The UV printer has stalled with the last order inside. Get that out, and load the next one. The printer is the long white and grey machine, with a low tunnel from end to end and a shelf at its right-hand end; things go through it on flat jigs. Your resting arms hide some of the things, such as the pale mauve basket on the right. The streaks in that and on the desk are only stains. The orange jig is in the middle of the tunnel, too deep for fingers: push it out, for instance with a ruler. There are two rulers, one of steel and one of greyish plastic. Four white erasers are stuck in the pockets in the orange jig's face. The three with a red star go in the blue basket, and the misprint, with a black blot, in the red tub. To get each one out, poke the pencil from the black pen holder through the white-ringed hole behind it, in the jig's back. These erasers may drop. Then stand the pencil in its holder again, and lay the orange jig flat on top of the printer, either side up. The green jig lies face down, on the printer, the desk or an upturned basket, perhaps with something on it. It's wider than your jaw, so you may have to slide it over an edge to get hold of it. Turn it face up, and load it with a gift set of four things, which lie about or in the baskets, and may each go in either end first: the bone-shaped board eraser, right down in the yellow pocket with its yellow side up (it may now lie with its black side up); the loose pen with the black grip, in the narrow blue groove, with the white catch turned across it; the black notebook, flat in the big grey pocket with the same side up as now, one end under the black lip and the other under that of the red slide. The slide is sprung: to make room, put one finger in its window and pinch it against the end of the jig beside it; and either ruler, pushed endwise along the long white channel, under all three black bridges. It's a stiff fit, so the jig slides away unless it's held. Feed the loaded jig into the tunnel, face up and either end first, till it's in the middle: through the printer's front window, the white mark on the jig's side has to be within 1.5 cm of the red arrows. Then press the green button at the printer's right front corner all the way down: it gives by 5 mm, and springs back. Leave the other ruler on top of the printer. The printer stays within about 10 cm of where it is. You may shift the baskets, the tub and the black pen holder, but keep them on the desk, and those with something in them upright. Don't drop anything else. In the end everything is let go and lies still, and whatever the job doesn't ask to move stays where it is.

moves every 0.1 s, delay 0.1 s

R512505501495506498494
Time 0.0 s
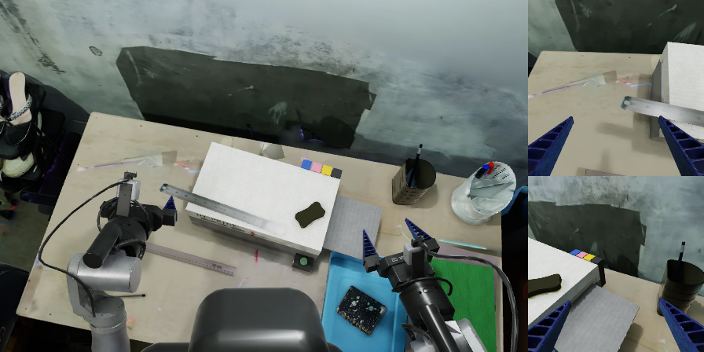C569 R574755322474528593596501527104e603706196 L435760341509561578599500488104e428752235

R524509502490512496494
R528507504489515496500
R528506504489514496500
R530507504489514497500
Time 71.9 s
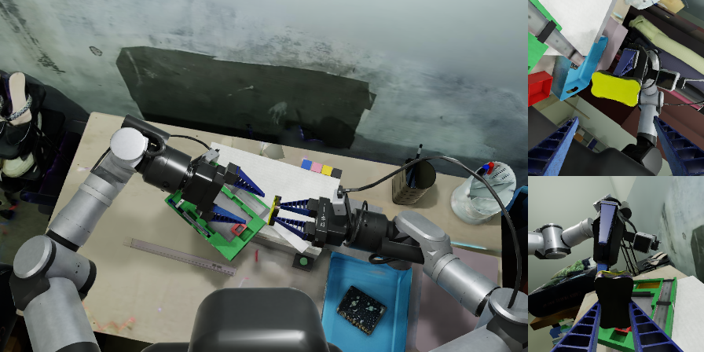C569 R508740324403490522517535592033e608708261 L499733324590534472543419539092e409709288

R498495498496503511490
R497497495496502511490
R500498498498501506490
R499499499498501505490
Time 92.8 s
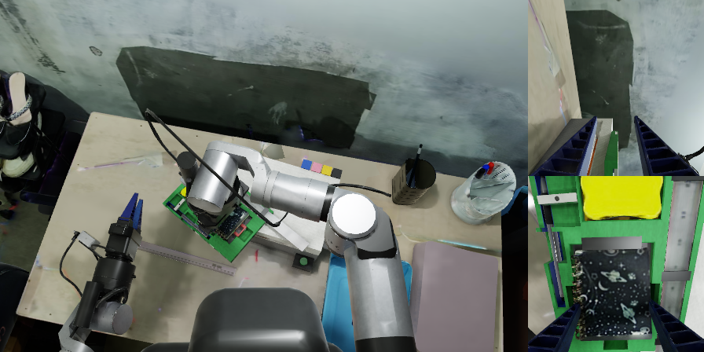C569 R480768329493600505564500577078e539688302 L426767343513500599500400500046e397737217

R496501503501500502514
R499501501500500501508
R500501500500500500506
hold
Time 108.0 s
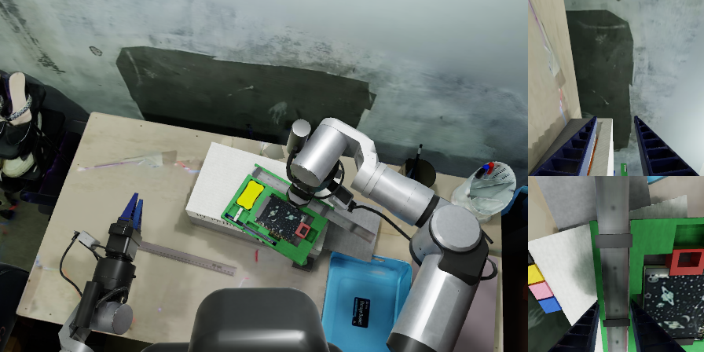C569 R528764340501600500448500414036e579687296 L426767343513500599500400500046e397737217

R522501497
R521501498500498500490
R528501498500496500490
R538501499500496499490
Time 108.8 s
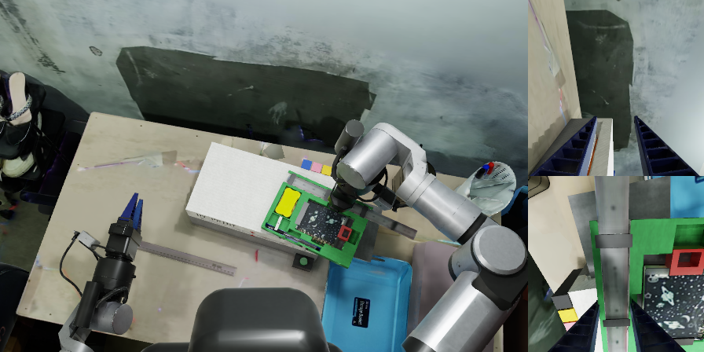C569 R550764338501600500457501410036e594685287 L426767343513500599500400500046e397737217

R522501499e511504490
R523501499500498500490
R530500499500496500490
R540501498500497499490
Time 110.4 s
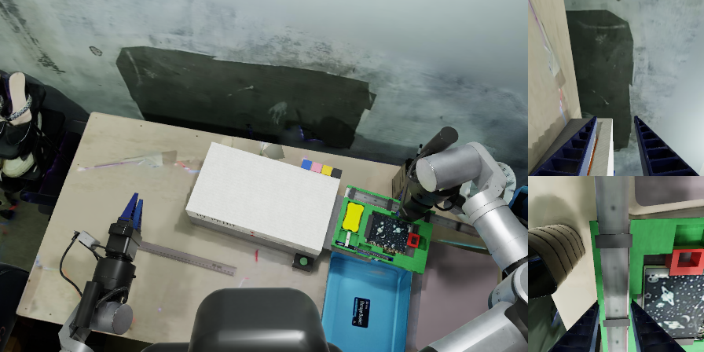C569 R588771335500600501469501405036e607684272 L426767343513500599500400500046e397737217

R500511499e498511501
R499512500e498512502
R497513499
R499510500
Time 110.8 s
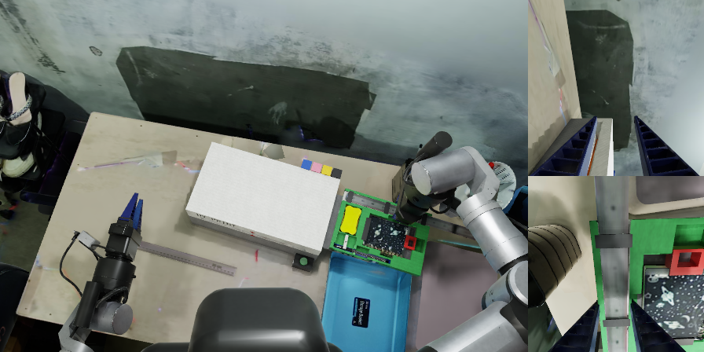C569 R587776335500600501470501405036e607688273 L426767343513500599500400500046e397737217

R500509500
R500509499
R500509499
R500509499
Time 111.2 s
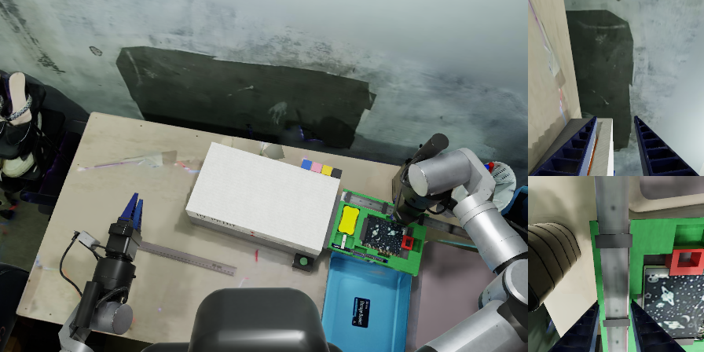C569 R586779336500600501469501405036e606690273 L426767343513500599500400500046e397737217

R500507499
R500504498
R501503498
R501503498
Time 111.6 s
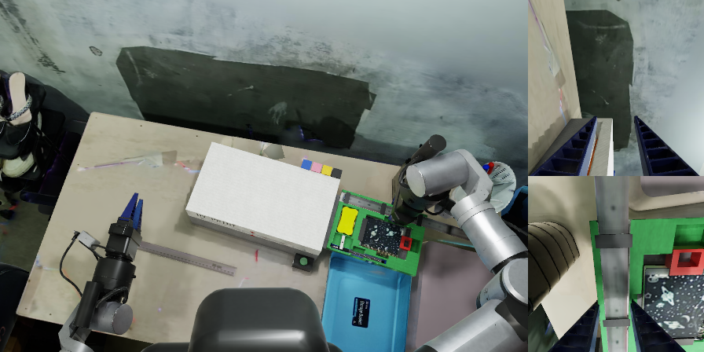C569 R586780335500600501469501405036e606691274 L426767343513500599500400500046e397737217

R502502499
R501502499
R501502499
R501502499
R501502499
R501502499
R501501499
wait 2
R500504499
R499507500499499500490
R498509500
R498508501
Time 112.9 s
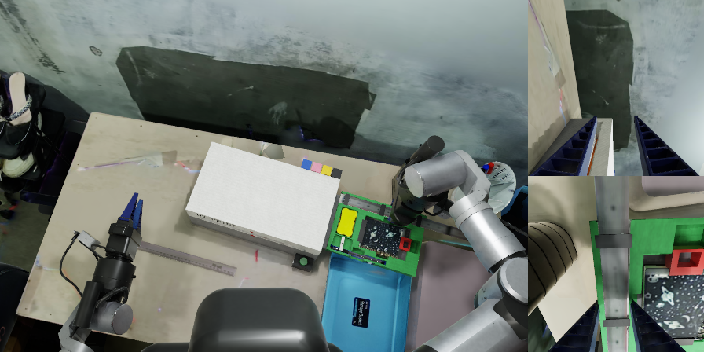C569 R586782335500600500470500405036e605691274 L426767343513500599500400500046e397737217

R491504503
R485502504
R477500506
R473500507
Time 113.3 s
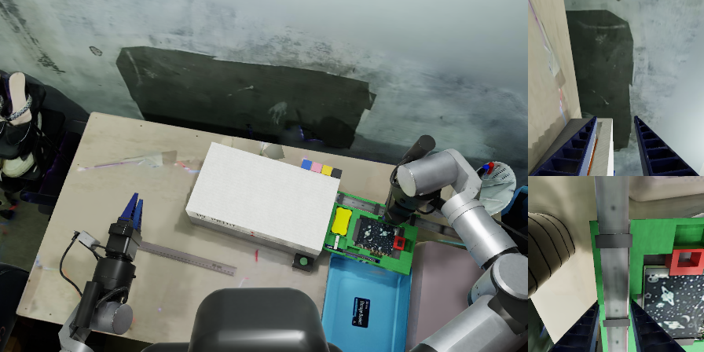C569 R582783337501600500470500405036e603693277 L426767343513500599500400500046e397737217

R469500508
R467500509
R465500509
R465500509
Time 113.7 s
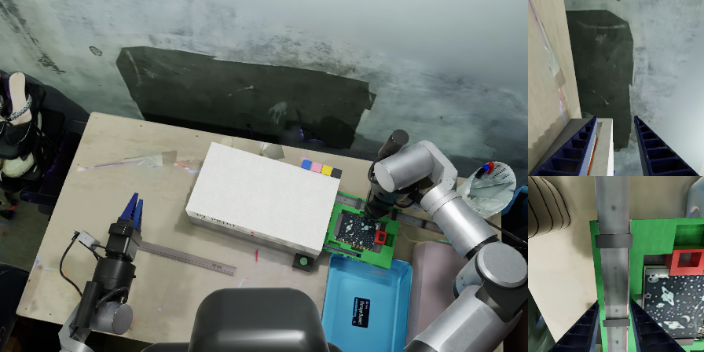C569 R570783341501600500470500405036e598695282 L426767343513500599500400500046e397737217

R467501509
R470501508
R477500505
R489500502500499500514e492507504
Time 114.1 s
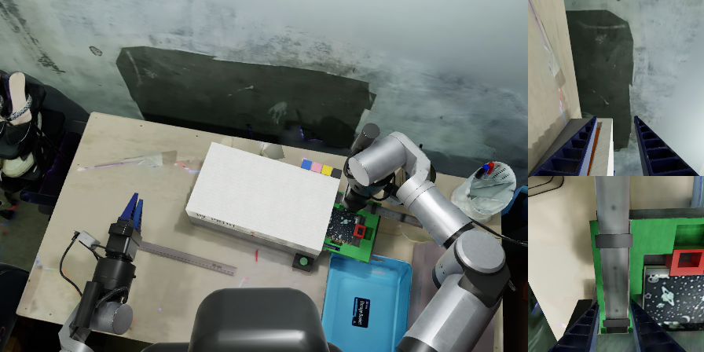C569 R558784344501600500470500405036e591697287 L426767343513500599500400500046e397737217

R497500501500499500509e497506501
R499501500499500501507
hold
hold
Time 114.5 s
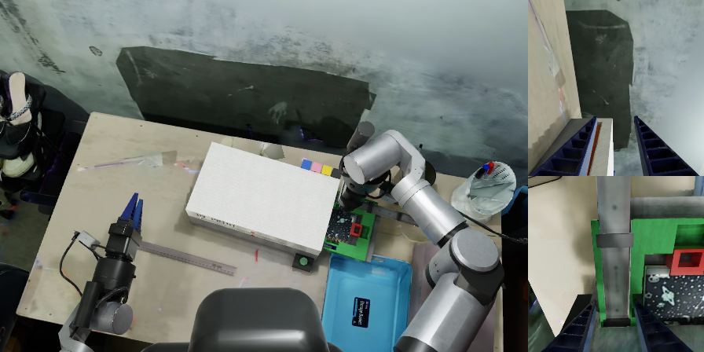C569 R556784345501600499471500404045e589699288 L426767343513500599500400500046e397737217

R498500499
R500483499
R503465498
R503472502
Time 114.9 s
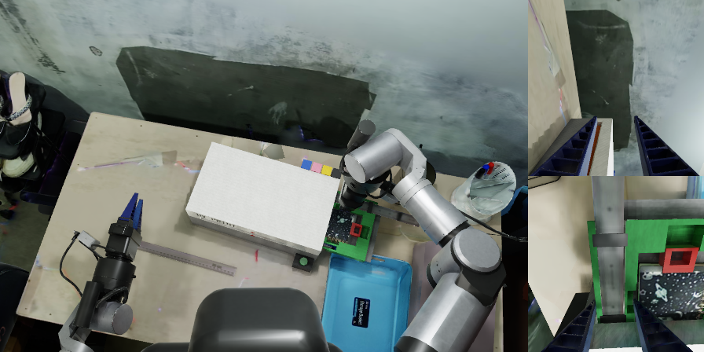C569 R557777344500600498471499404045e590697288 L426767343513500599500400500046e397737217

R501491501
hold
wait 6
R485483495501501500505
R470464490502501501505
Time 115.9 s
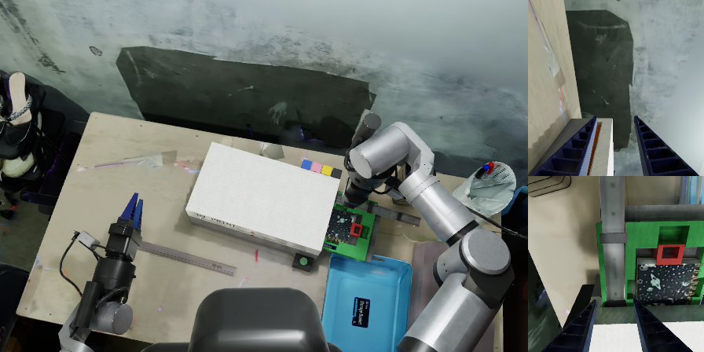C569 R556774344500600499470499405045e591694288 L426767343513500599500400500046e397737217

R460454489504499502500
R462455489504500501500
R461457487503499502500
R459458486503499502500
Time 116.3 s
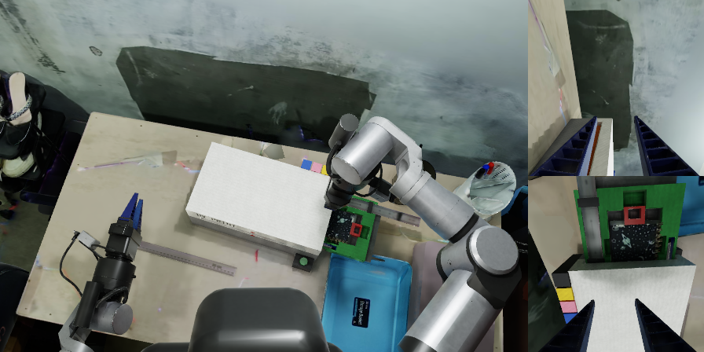C569 R540755338499600503468502405049e590687290 L426767343513500599500400500046e397737217

R456462484503498503500
R454464482503497503500
R460474483503497503500
R465482485502497503500
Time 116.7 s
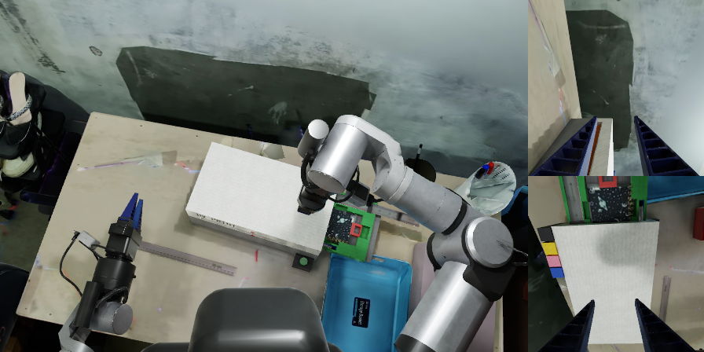C569 R523742332495600506469504405049e585682293 L426767343513500599500400500046e397737217

R468487485501497503500e488487506
R478491490501497502500e493486503
R480500489501497502506
R474506485501497503506
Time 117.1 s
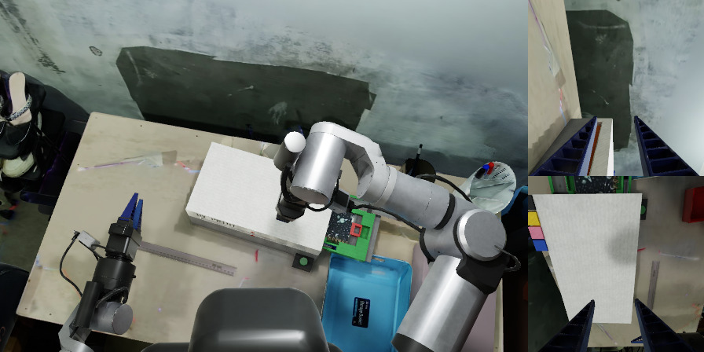C569 R514739327492599507472504404050e581679295 L426767343513500599500400500046e397737217

R468508482501495503500
R480506488501496502500
R481510489500498502500
R477516488500499502500
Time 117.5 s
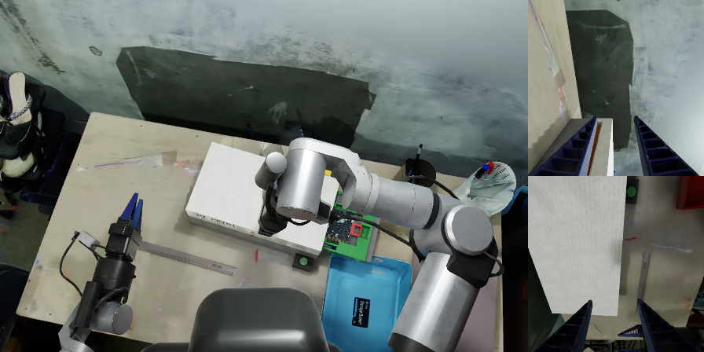C569 R504742322488599507476504403054e578681297 L426767343513500599500400500046e397737217

R472521484500497502500
R482514490
R483516491
R479522492500500501500
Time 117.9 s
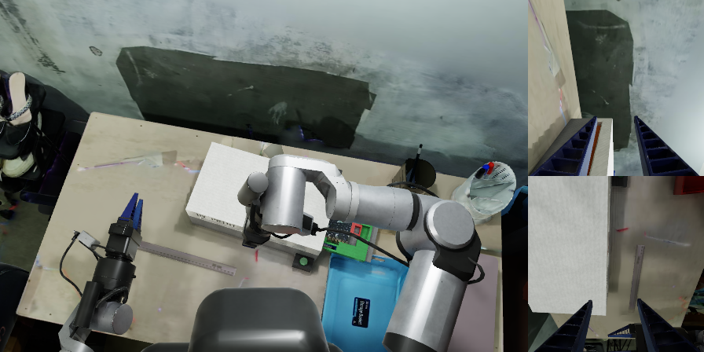C569 R494749318485599508477504403054e572686299 L426767343513500599500400500046e397737217

R476527488
R485518493500499501500
R486519494500500501500
R483525494
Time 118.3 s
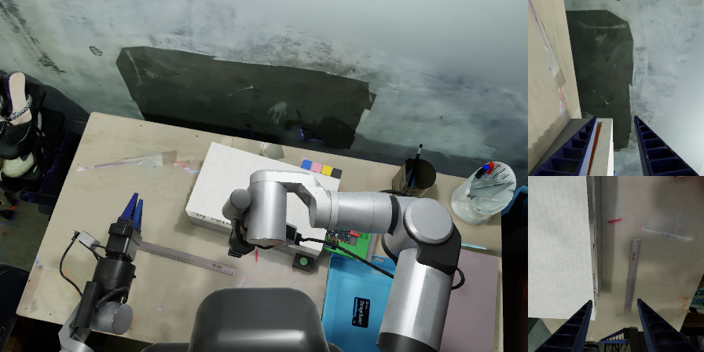C569 R487757315484598507478503403054e567690300 L426767343513500599500400500046e397737217

R480531490499500500500
R486520495
R487520495499501500500
R483526496
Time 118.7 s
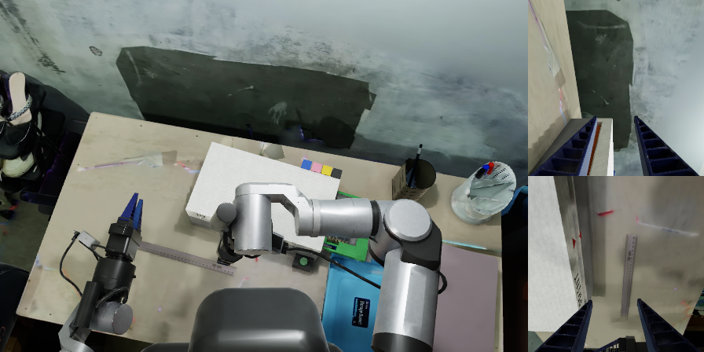C569 R481767312484598506477502403054e561696300 L426767343513500599500400500046e397737217

R481532492499501500500
R488521495
R488520495499501500500
R483525496
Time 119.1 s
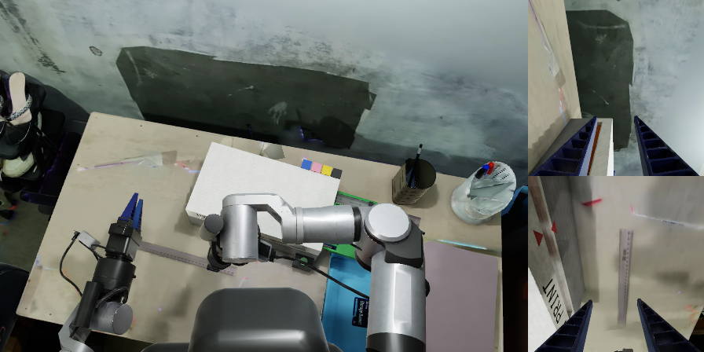C569 R474777310483598505475501403054e555702300 L426767343513500599500400500046e397737217

R483528493499501500500e481522492
R488521496e486518493
R491517497
R492515500
